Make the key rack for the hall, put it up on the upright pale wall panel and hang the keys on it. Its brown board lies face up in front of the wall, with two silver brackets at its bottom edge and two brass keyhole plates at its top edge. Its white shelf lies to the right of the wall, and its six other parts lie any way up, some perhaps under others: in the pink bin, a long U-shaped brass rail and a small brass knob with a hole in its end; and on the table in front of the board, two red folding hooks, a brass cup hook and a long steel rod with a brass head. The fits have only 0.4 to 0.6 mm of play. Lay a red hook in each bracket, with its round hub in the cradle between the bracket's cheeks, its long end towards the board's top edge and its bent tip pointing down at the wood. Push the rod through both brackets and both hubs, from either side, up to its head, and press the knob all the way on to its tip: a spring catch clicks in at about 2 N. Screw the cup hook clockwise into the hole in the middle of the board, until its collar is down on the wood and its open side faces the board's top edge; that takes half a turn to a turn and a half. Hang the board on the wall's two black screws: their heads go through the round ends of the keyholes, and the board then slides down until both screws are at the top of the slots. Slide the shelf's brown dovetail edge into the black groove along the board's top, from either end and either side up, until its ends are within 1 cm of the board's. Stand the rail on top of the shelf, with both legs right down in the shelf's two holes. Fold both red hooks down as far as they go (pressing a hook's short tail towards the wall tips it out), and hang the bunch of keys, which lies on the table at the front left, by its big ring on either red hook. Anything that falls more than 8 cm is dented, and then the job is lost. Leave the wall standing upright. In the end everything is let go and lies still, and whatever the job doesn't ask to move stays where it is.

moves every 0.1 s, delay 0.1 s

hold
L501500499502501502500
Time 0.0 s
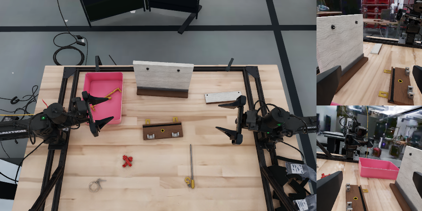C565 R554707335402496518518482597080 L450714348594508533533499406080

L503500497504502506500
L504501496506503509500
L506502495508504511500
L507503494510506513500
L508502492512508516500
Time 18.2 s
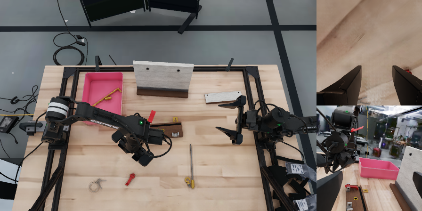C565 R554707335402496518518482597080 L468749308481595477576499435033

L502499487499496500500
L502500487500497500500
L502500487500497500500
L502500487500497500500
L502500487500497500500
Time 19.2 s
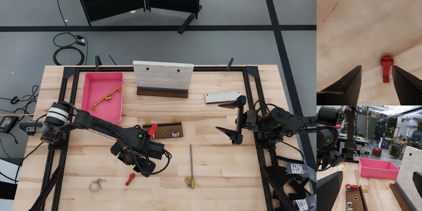C565 R554707335402496518518482597080 L469748295483595474583500444033

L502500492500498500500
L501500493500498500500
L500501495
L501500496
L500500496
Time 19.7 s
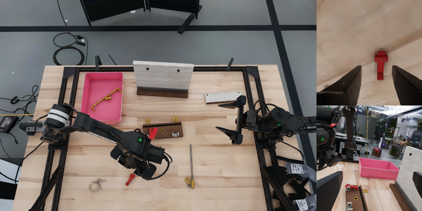C565 R554707335402496518518482597080 L470749293484595474584500446033

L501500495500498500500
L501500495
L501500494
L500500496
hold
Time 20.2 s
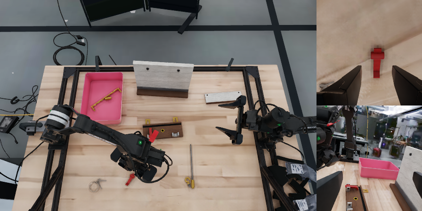C565 R554707335402496518518482597080 L470749290484595474585500447033

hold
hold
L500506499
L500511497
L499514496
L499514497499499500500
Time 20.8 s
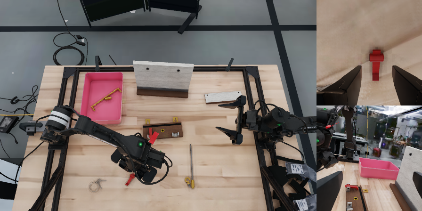C565 R554707335402496518518482597080 L470752289484595474585500447033

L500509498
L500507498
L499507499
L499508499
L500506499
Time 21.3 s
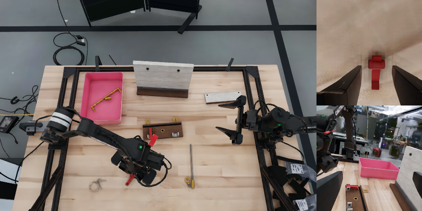C565 R554707335402496518518482597080 L470756289485595473585499448033

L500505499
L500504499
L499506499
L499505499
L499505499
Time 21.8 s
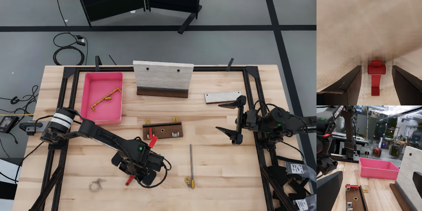C565 R554707335402496518518482597080 L470759288485595473585499448033

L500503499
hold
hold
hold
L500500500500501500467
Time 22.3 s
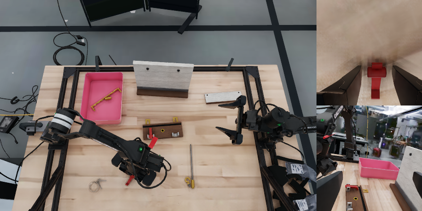C565 R554707335402496518518482597080 L470759288485595473585499448033

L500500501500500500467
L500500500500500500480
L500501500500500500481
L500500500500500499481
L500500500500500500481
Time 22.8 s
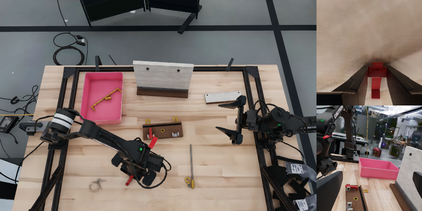C565 R554707335402496518518482597080 L470759288485595473585499448020

hold
hold
hold
hold
R497500498499500499460 L500494500
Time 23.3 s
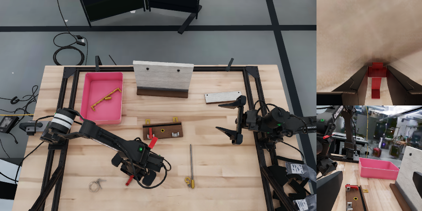C565 R554707335402496518518482597080 L470759288485595473585499448020

R494499497499500498460 L500488500
R493498496498499498460 L500484500
R495499497499499498474 L501487500
R493500496499500498486 L504489501502503495490
R491500494499500497500 L508488503505505492490
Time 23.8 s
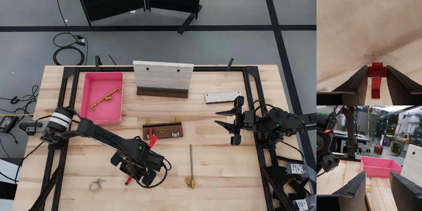C565 R551707333401500517516483597022 L470754288485595474585498447020

R492499496 L507490502505504493490
R491501495498500498500 L508493503505504492490
R489502494498499497500 L510495503505505490490
R489501492498499497500 L512495503506506489490
R489502492499500497500 L512496503507507489490
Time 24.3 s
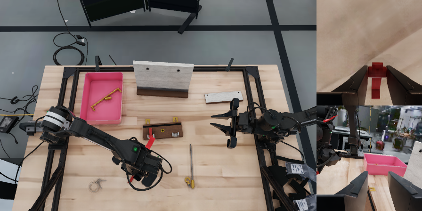C565 R546707330401505516515485598022 L474751289499599484579491439020

R488503491499500497500 L511496503507507489490
R488504492 L511497504507506489490
R489505492499499497500 L512496503507506489490
R490505491 L512496503507506489490
R490506491500500497500 L512496503507506489490
